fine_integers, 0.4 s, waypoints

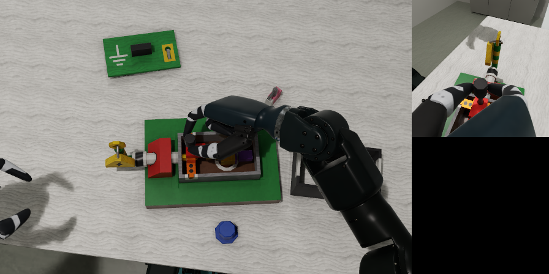R 482 68 148, -40 76 -52, 88 47 0, 15, tips -7 75 198, 0 109 196, -12 80 139, -35 88 135, -57 99 133. L 345 282 225, 14 -87 -47, 96 24 -16, 43, tips -16 74 181, -7 170 173, 5 111 123, 28 117 119, 51 127 115. Camera 196 -3 1006, 33 5 -94, 14 -99 0
48158,6778,14801,-11275,-18656,-6312,1517,-729,7501,19849,-8,10937,19576,-1206,8007,13852,-3493,8837,13462,-5730,9932,13338,34492,28217,22501,12768,17994,-9479,4345,-1627,7388,18082,-728,16983,17309,488,11109,12334,2801,11729,11882,5127,12724,11507

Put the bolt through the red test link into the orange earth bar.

48165,6825,13027,-11366,-18633,-6154,0,-731,7517,19845,-9,10918,19569,-1205,8008,13849,-3493,8837,13462,-5730,9932,13338,34455,28228,22458,12786,18014,-9487,4919,-1605,7561,18161,-720,16860,17311,488,11109,12334,2801,11729,11882,5127,12724,11506
